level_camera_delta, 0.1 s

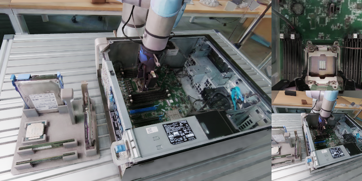R 98 458 440, 1 100 0, 29 0 -96, 60. Camera 496, 12 75 65, 99 -15 0

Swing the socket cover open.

R505480502500500500491
